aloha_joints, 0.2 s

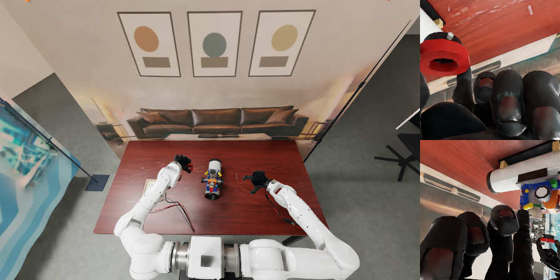R joints -93 -8 72 -110 -29 -18 -10, 411 -247 247, -13 41 -90, -94 -34 -2, 73, tips -78 -108 163, -52 -199 171, -30 -151 102, -14 -149 95, -2 -130 70. L joints 59 -48 -61 -115 56 15 -56, 511 157 278, 5 -34 -94, 99 13 0, 50, tips -39 125 204, -19 178 196, -1 133 118, 2 131 100, 14 126 83. Camera -71 -30 1282, 63 4 -77, 4 -100 -2
[1.036, -0.846, -1.058, -2.000, 0.982, 0.270, -0.981, 0.54, -0.039, 0.125, 0.204, -0.019, 0.178, 0.196, -0.001, 0.133, 0.118, 0.002, 0.131, 0.100, 0.014, 0.126, 0.083, -1.618, -0.134, 1.253, -1.922, -0.504, -0.314, -0.172, 0.76, -0.078, -0.108, 0.163, -0.052, -0.199, 0.171, -0.030, -0.151, 0.102, -0.014, -0.149, 0.095, -0.002, -0.130, 0.070]

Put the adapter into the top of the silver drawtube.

[0.992, -0.899, -1.016, -1.987, 1.002, 0.273, -1.002, 0.46, -0.039, 0.125, 0.204, -0.019, 0.178, 0.196, -0.001, 0.133, 0.118, 0.002, 0.131, 0.100, 0.014, 0.126, 0.083, -1.618, -0.134, 1.253, -1.922, -0.504, -0.314, -0.172, 0.78, -0.077, -0.109, 0.163, -0.051, -0.199, 0.171, -0.030, -0.151, 0.102, -0.014, -0.149, 0.095, -0.003, -0.130, 0.070]
